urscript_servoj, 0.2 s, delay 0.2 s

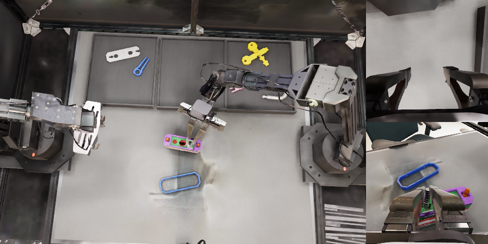R joints -25 30 12 69 74 -131, 2 -6 88, -84 35 -41, 39 92 0, 5. L joints 2 -26 52 3 64 -170, 12 273 102, 1 -1 -100, 99 -13 1, 49. Camera -164 10 1061, 23 1 -97, 5 -100 0
servoj([-0.4407, 0.5267, 0.2168, 1.2007, 1.2925, -2.2796]) # right
rq_move(229) # right
servoj([0.0386, -0.4475, 0.9092, 0.0595, 1.1230, -2.9722]) # left
rq_move(16) # left

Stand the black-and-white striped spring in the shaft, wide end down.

servoj([-0.4668, 0.6030, 0.2174, 1.3046, 1.3879, -2.3882]) # right
rq_move(255) # right
rq_move(14) # left
